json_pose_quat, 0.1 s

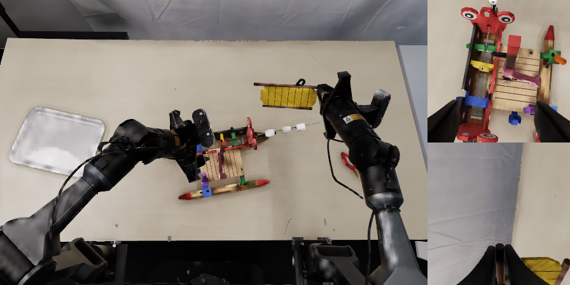R 371 -270 297, 87 14 -48, -47 -8 -88, 6. L 255 21 226, 25 -46 -85, -95 -30 -12, 59. Camera 7 2 933, 34 -2 -94, 0 -100 2
{"right": {"position": [0.371, -0.270, 0.297], "rotation": [0.388, -0.653, 0.559, -0.332], "gripper": 0.006}, "left": {"position": [0.255, 0.021, 0.226], "rotation": [0.112, 0.768, -0.579, 0.250], "gripper": 0.059}}

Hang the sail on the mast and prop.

{"right": {"position": [0.383, -0.256, 0.284], "rotation": [0.365, -0.678, 0.486, -0.413], "gripper": 0.000}, "left": {"gripper": 0.060}}
